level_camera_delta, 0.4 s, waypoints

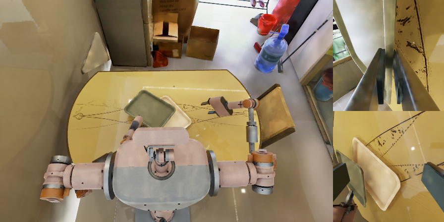R 282 1126 713, -61 72 35, 63 70 -35, 78. L -155 1179 639, 16 63 76, -38 75 -54, 8. Camera 1250, 1 85 52, 100 -2 0

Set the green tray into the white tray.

R499503498499500500499 L592506497498534499492
